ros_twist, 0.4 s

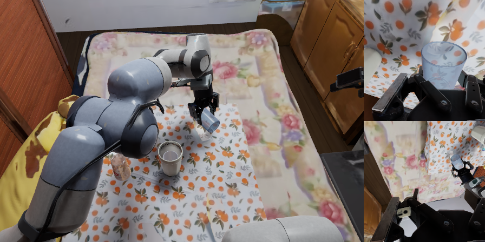R 326 -494 458, 46 25 -85, 2 96 29, 88. L 550 -190 99, -36 -11 -93, 51 -86 -10, 65. Camera -127 -25 958, 62 -6 -78, -10 -100 0

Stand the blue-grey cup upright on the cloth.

right_twist: {linear: {x: 0.000, y: 0.000, z: 0.000}, angular: {x: 0.00, y: 0.00, z: 0.00}}
right_gripper: {position: 0.088}
left_twist: {linear: {x: -0.035, y: -0.006, z: 0.007}, angular: {x: 0.20, y: 0.25, z: 0.64}}
left_gripper: {position: 0.025}
